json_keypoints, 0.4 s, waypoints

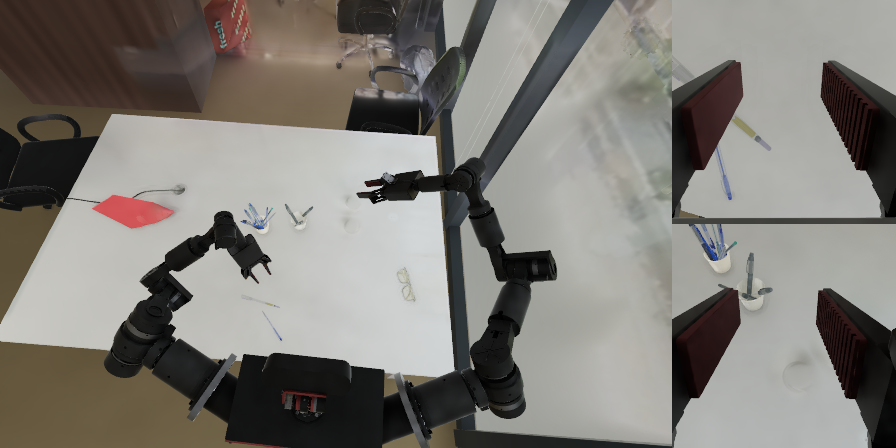R 609 -88 362, 31 68 -67, 91 -43 -1, 47. L 363 265 73, -12 -20 -97, 69 -72 6, 48. Camera -91 -42 1367, 48 3 -88, 10 -99 2
{"right": {"points": [572.2, -169.5, 442.2, 578.9, -74.1, 362.4, 639.7, -102.7, 361.6]}, "left": {"points": [378.4, 288.4, 189.5, 386.9, 240.1, 74.8, 340.0, 288.9, 70.8]}}

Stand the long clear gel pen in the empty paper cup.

{"right": {"points": [574.3, -170.4, 444.2, 580.0, -74.8, 364.1, 642.6, -104.2, 363.2]}, "left": {"points": [328.8, 344.7, 136.9, 332.9, 266.4, 39.8, 271.3, 296.6, 37.1]}}
